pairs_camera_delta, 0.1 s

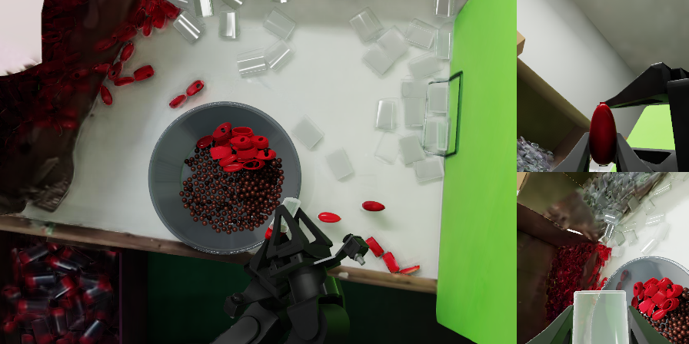R 48 64 1017, -25 -89 37, 64 14 76, 37. L 30 102 1041, -2 -77 -64, 66 47 -58, 18. Camera 1298, 0 -6 -100

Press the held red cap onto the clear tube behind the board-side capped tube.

R: position x=-3 y=+1 z=+1 rotation rx=-0.3 ry=-0.2 rz=-0.6 grip=-4 | L: position x=+0 y=-2 z=-2 rotation rx=+0.1 ry=+0.2 rz=-0.4 grip=-14
